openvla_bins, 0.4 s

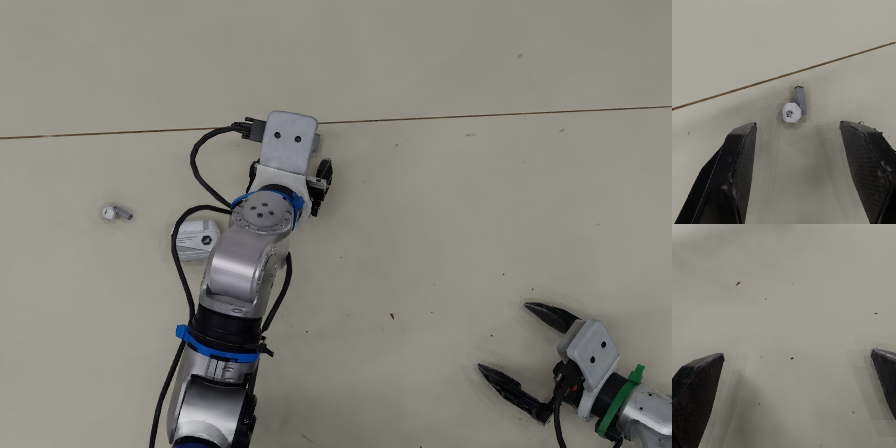R 184 123 924, -75 -41 51, 63 -68 37, 81. L -37 -71 958, 20 -48 85, 96 26 -8, 45. Camera 940, 0 -28 -96

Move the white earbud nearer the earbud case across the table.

128 128 128 128 128 128 255 130 126 139 128 126 121 101
